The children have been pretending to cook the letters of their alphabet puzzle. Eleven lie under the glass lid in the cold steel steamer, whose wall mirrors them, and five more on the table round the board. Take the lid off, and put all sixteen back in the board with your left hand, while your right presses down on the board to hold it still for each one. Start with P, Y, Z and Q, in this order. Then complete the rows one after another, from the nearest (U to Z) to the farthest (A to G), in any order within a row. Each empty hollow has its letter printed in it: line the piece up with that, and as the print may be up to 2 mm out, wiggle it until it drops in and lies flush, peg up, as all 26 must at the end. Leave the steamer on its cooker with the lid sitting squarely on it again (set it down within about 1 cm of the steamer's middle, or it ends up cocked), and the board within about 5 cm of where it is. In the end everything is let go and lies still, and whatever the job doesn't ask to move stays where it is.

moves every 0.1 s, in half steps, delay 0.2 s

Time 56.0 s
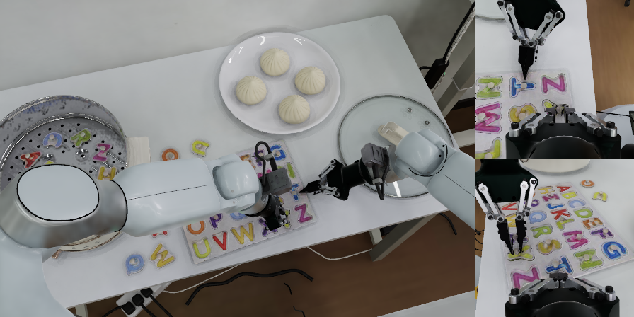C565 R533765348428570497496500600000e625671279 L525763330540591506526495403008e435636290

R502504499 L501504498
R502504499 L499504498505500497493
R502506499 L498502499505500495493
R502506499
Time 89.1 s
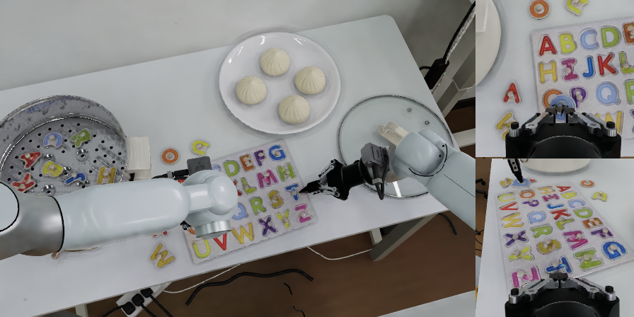C565 R533765348428570497496500600000e625671279 L479754327489598515596507528008e419632283

R502504499 L577532529497454497493
R502504499 L548548521498472499493
R502504499 L513544506498486501493e529554493
R502504499 L505530497e509544490
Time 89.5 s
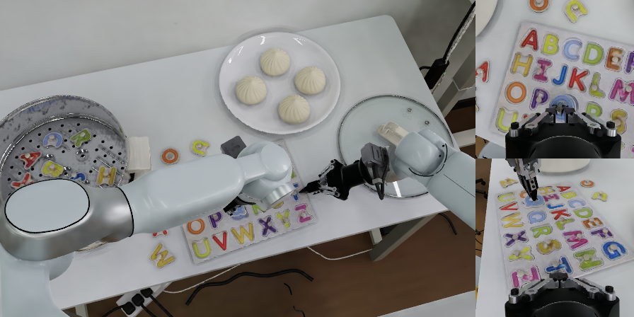C565 R533765348428570497496500600000e625671279 L495757336483598510580508559008e435647288

R502504499 L502516494
R502504499 L499506496
R502504499
R502504499
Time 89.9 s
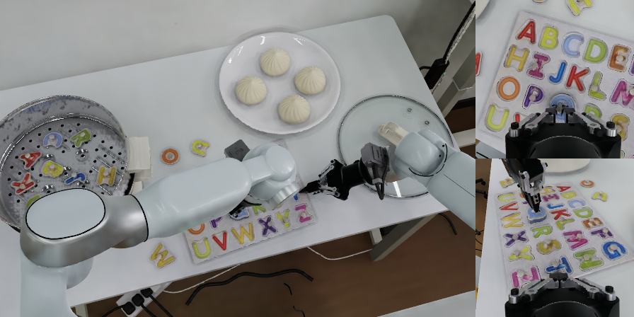C565 R533765348428570497496500600000e625671279 L496762336482598508578509562008e438654287

R502504499
R502504499
R502504499
R502504499
R502504499
R502504499
R502504499
R502504499
R502504499
R502504499 L500502500
R502504499 L500502500500498500493
R502504499 L500506500
R502504499 L500508500501496498493
R502504499 L502508501
R502504499 L502504501
R502504499 L502502501
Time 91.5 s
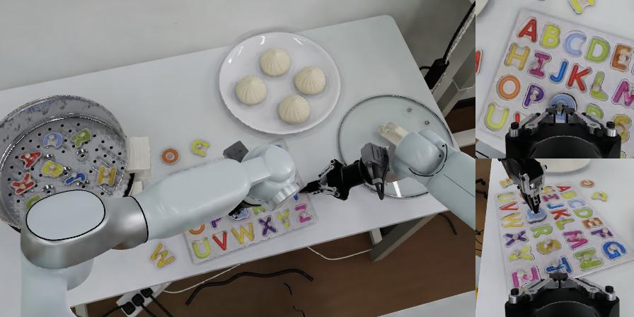C565 R533765348428570497496500600000e625671279 L496763336483598508577508564008e438655287

R502504499 L502502501
R502504499 L502504501
R502504499 L502504501
R502504499
R502504499 L499502502
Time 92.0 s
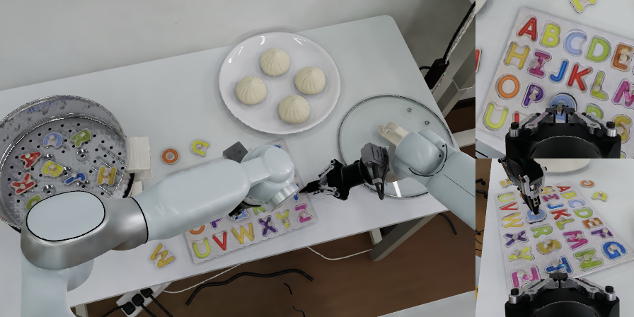C565 R533765348428570497496500600000e625671279 L496764335483598508576508564008e438655286

R502504499 L499502504
R502504499 L499502504
R502504499 L504502501
R502504499 L504502499
R502504499 L502502501502502499493
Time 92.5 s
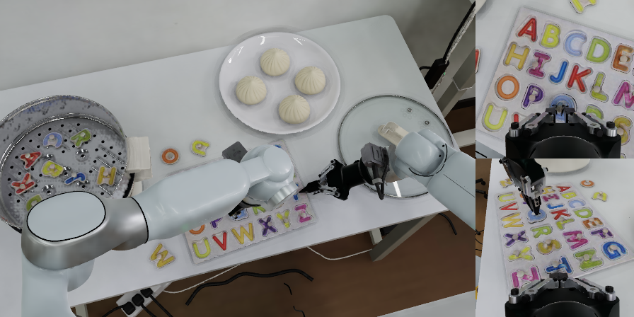C565 R533765348428570497496500600000e625671279 L496764336483598508576508564008e438655286

R502504499 L498502501504500499493
R502504499 L500502500505500497493
R502504499 L503502497
R502504499 L501504498505500497493
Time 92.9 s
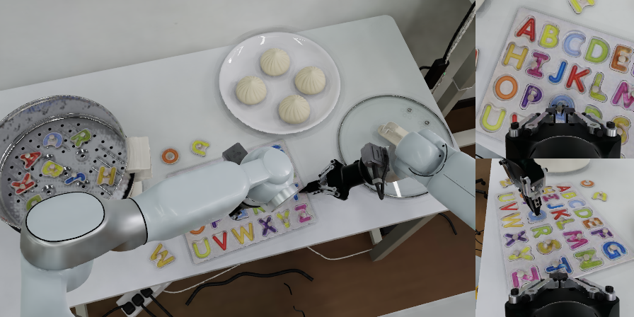C565 R533765348428570497496500600000e625671279 L496765336484598510576506564008e437655286

R502504499 L501504498505500497493
R502504499
R502504499
R502504499
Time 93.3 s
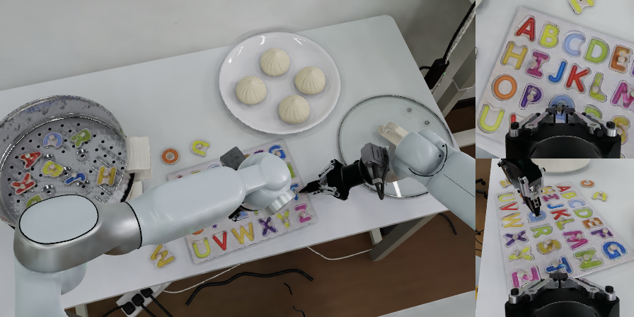C565 R533765348428570497496500600000e625671279 L496765336485598513576503564008e435656285

R502504499
R502504499
R502504499
R502504499
R502504499
R502504499
R502504499
R502504499
R502504499
R502504499
R502504499 L500500500500500500518
R502504499 L500500500500500500518
R502504499 L498500499500500500515
R502504499 L501500504502500499505
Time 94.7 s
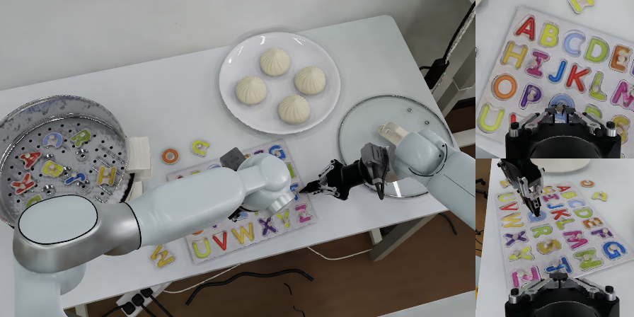C565 R533765348428570497496500600000e625671279 L496765336485598513577503564015e435656285

R502504499 L503500505
R502504499 L505500505
R502504499 L503500505
R502504499 L503486505
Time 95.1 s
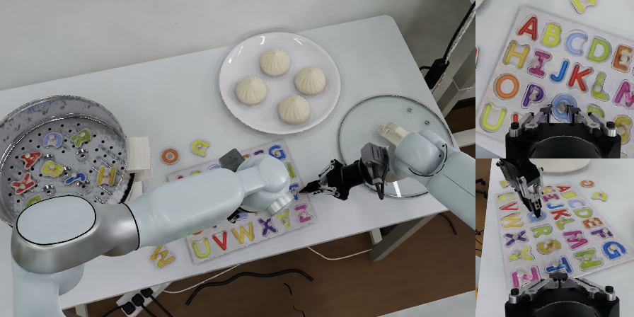C565 R533765348428570497496500600000e625671279 L496765335485598513576503565023e435656285

R502504499 L503474505
R502504499 L492448521504510501500
R502504499 L478428542507520504500
R502504499 L453448580511534505500
